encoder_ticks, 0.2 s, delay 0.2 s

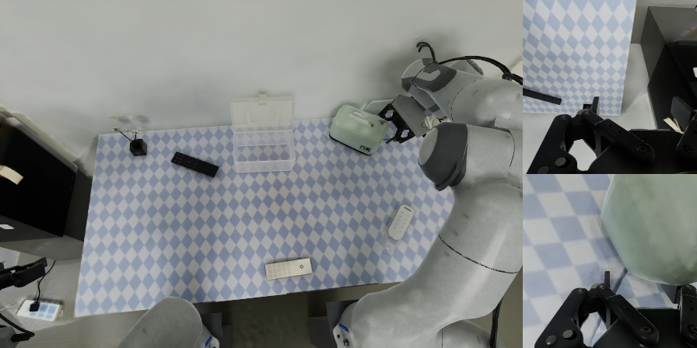R joints -23 47 -3 -89 26 120 18, 617 -456 20, -2 40 -92, 87 45 18, 66. L joints 48 -44 21 -166 -16 135 73, 211 548 267, 49 1 -87, -3 100 0, 88. Camera 74 35 950, 41 -4 -91, -9 -100 0
1790,2579,2013,1038,2343,3418,2253,66,2595,1542,2289,164,1860,3584,2873,88

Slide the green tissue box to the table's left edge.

1731,2586,2084,1058,2367,3410,2086,55,2595,1542,2289,164,1860,3584,2873,88
